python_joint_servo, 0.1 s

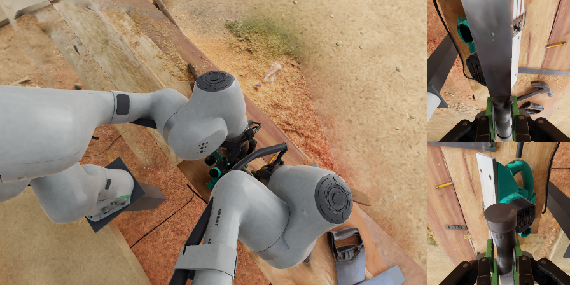R joints -1 -14 31 -140 29 133 101, 400 -25 247, 0 26 -97, -100 0 0, 29. L joints -3 -14 -25 -142 -37 134 -92, 399 22 248, -1 -37 -93, 100 0 -1, 26. Camera 262 -10 878, 19 22 -96, 76 -64 0
right.servo_j([-0.018, -0.240, 0.538, -2.450, 0.498, 2.316, 1.769])
right.gripper.move(0.029)
left.servo_j([-0.052, -0.242, -0.435, -2.483, -0.648, 2.344, -1.601])
left.gripper.move(0.026)

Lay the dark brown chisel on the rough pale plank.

right.gripper.move(0.046)
left.gripper.move(0.000)
